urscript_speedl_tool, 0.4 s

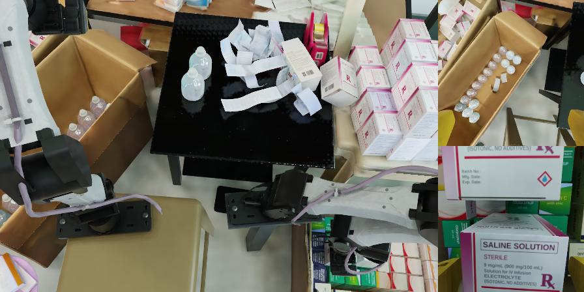R 374 1096 211, 29 96 3, -7 5 -100, 86. L -286 574 504, -5 88 48, 100 1 9, 94. Camera 895, 3 91 42, 100 -4 0

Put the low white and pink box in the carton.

speedl(in_tool([0.038, -0.008, -0.129, 0.00, 0.00, 0.00]), a=5) # right
rq_move(19) # right
speedl(in_tool([0.000, 0.000, 0.000, 0.00, 0.00, 0.00]), a=5) # left
rq_move(0) # left
